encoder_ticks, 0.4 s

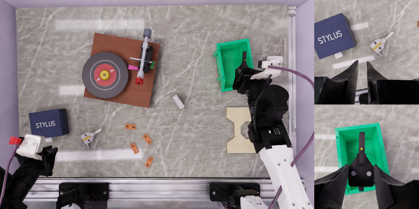R joints 3 94 61 4 4 1, 470 -289 157, 88 -2 -48, -1 -100 2, 44. L joints 22 54 57 -59 21 28, 216 344 192, 62 -13 -77, -21 -98 0, 14. Camera 359 1 856, 0 1 -100, 0 -100 -1
2080,3114,2739,2091,2093,2055,44,2299,2667,2696,1376,2285,2362,14

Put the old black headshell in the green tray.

2059,3168,2735,2143,1971,2001,33,2299,2667,2696,1376,2285,2362,15
